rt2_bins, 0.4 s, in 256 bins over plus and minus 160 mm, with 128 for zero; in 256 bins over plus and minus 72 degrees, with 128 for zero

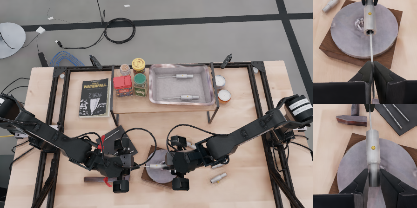R -115 -10 103, 2 63 -78, 100 -2 1, 12. L -116 102 99, 2 -70 -72, -100 -1 -1, 2. Camera -296 31 1046, 42 -1 -91, -3 -100 0

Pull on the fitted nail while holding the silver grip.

0 129 126 125 128 128 128 255 128 117 126 128 128 128 212
